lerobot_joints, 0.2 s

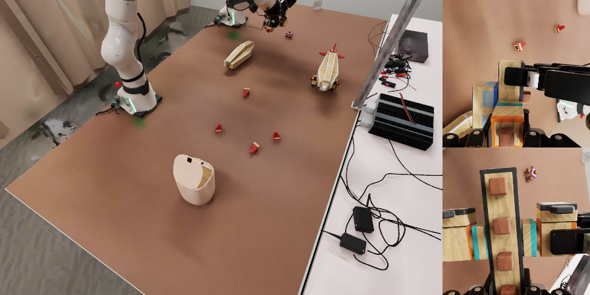R joints 31 22 23 -108 36 171 -143, 490 84 283, 25 67 -70, 26 65 72, 32. L joints -42 7 17 -115 -53 111 17, 459 135 318, -25 -68 -69, -15 -67 72, 32. Camera 861 -1146 848, -33 52 -78, 87 50 -3
{"right_j1.pos": 31.2, "right_j2.pos": 21.8, "right_j3.pos": 22.5, "right_j4.pos": -108.5, "right_j5.pos": 36.0, "right_j6.pos": 170.9, "right_j7.pos": -142.7, "right_grip.pos": 36, "left_j1.pos": -41.6, "left_j2.pos": 6.6, "left_j3.pos": 17.2, "left_j4.pos": -114.5, "left_j5.pos": -52.9, "left_j6.pos": 111.3, "left_j7.pos": 16.8, "left_grip.pos": 36}

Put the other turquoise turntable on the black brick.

{"right_j1.pos": 31.2, "right_j2.pos": 21.8, "right_j3.pos": 22.4, "right_j4.pos": -108.8, "right_j5.pos": 35.9, "right_j6.pos": 171.0, "right_j7.pos": -142.8, "right_grip.pos": 0, "left_j1.pos": -41.7, "left_j2.pos": 6.9, "left_j3.pos": 17.1, "left_j4.pos": -113.6, "left_j5.pos": -52.0, "left_j6.pos": 111.4, "left_j7.pos": 16.2, "left_grip.pos": 0}
